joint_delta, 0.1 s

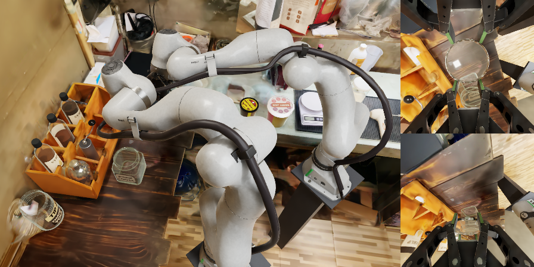R joints 15 35 28 -76 6 116 108, 556 200 286, -12 36 -92, -94 -34 -1, 51. L joints 68 -14 -62 -123 -19 116 87, 518 305 299, 2 -8 -100, -94 -34 1, 50. Camera -187 540 1253, 46 -36 -82, -61 -79 0

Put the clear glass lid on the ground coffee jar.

R551533508554494494545499 L492453567474471481573501
